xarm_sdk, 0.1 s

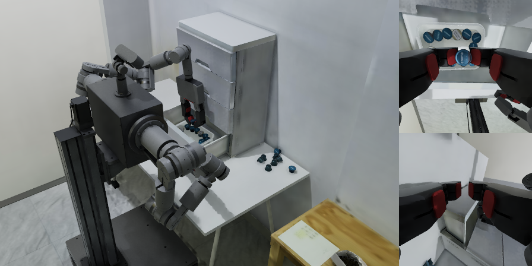R 292 19 120, 16 89 -44, -7 45 89, 28. L 484 188 147, 8 -7 -99, 2 -100 7, 3. Camera -550 -1267 1316, 49 67 -56, 81 -59 0
right.set_servo_cartesian([291.5, 18.9, 119.8, 116.2, 7.7, 173.5])
right.set_gripper_position(223)
left.set_servo_cartesian([484.4, 188.0, 146.7, 175.8, -4.4, 1.3])
left.set_gripper_position(24)

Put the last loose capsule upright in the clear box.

right.set_servo_cartesian([297.9, 62.8, 115.8, 115.6, 7.7, 169.4])
right.set_gripper_position(135)
left.set_servo_cartesian([495.4, 223.7, 114.5, 179.6, -4.6, 2.7])
left.set_gripper_position(0)
